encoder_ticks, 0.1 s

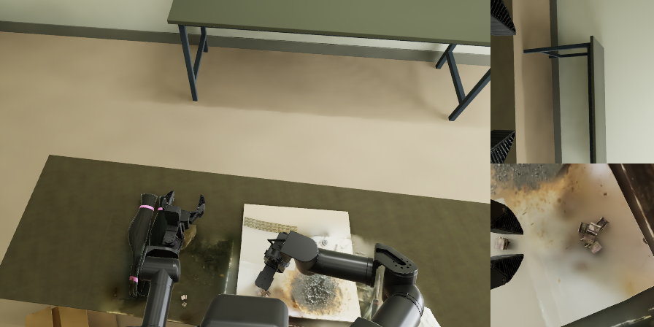R joints -56 -44 92 -112 34 13 74, 325 -113 70, 0 0 -100, 49 87 0, 24. L joints -2 10 -4 -91 7 12 -4, 594 224 148, 96 -14 -26, -15 -99 -1, 105. Camera 27 4 1374, 50 0 -87, 0 -100 1
1409,1551,3099,777,2431,2194,2890,24,2025,2160,2007,1017,2130,2183,1999,105

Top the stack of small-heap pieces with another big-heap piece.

1385,1550,3125,770,2454,2100,2884,25,2025,2160,2007,1017,2130,2183,1999,105
